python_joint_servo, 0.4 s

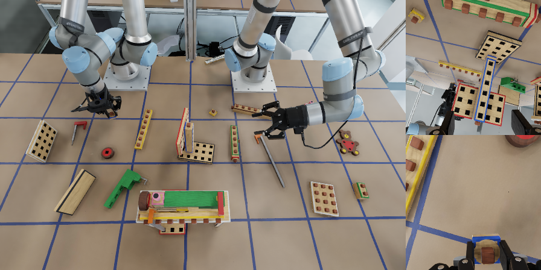R joints 70 -101 141 -131 -90 -39, 344 -355 82, 0 0 -100, 34 -94 0, 31. L joints -62 -101 -108 -107 41 -50, 479 253 214, -7 -89 -45, 97 5 -24, 66. Camera 869 24 809, -50 5 -87, 2 100 4
right.servo_j([1.219, -1.768, 2.467, -2.282, -1.562, -0.688])
right.gripper.move(0.031)
left.servo_j([-1.075, -1.766, -1.891, -1.873, 0.724, -0.875])
left.gripper.move(0.066)

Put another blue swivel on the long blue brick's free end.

right.servo_j([1.266, -1.817, 2.402, -2.171, -1.564, -0.642])
right.gripper.move(0.000)
left.servo_j([-1.051, -1.732, -1.945, -1.830, 0.719, -0.982])
